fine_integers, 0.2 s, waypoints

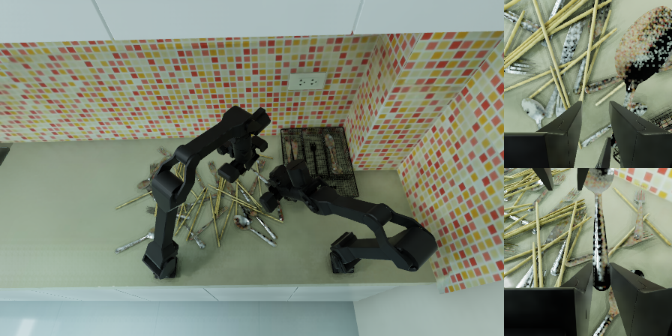R 255 -62 85, 54 60 -60, 74 -67 -1, 12. L 286 19 124, -6 -1 -100, 77 -64 -4, 24. Camera -192 -15 896, 54 1 -84, -2 -100 -3
25511,-6200,8542,-23059,-10143,-11566,1210,28640,1897,12422,-28299,-13214,855,2412

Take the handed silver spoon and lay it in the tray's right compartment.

26904,-11027,8676,-24641,-8188,-11459,0,25330,6506,11432,-28283,-13346,811,2552
